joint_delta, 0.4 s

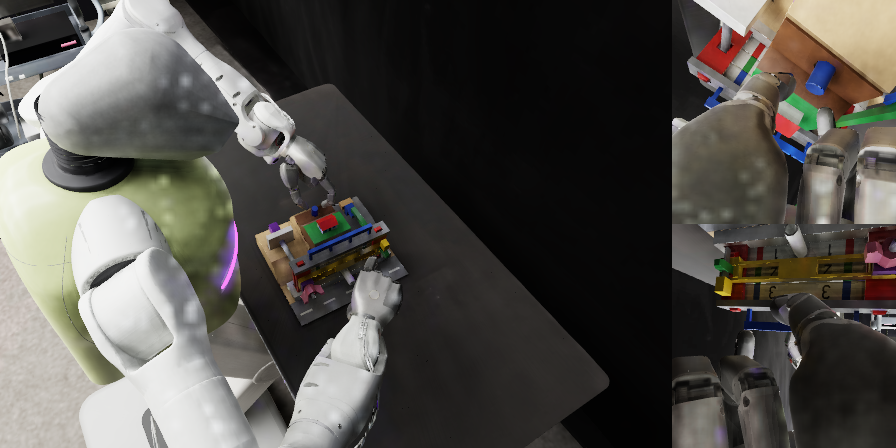R joints 27 -78 30 113 -123 -33 3, 386 -186 152, 43 53 -73, -75 -24 -61, 27, tips -42 -75 199, -38 -108 198, -20 -74 103, 1 -77 96, 20 -84 87. L joints 105 -49 -41 108 -74 -6 -7, 394 63 128, -15 -41 -90, 96 -29 -2, 32, tips -46 72 200, -43 112 199, -20 74 102, 0 76 96, 18 82 86. Camera 68 -598 1023, 30 52 -80, 86 -50 0

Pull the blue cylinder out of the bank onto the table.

R500500500500500500500502t500499500 L488505497494492484500502t500501500i500499500
